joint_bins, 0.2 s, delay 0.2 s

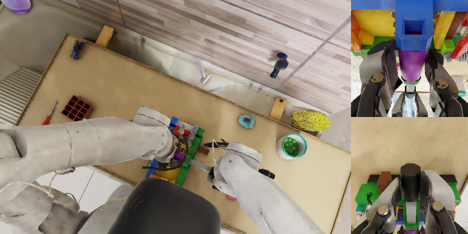R joints -103 68 135 -123 -142 26 -58, 269 -102 135, 0 0 -100, -100 -1 0, 21. L joints 98 77 -126 -126 143 28 26, 267 38 128, 1 -26 -97, 100 4 0, 28. Camera 189 1 1060, 19 8 -98, 40 -91 0

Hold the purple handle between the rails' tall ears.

127 130 129 130 129 127 128 41 128 128 128 128 128 128 128 56
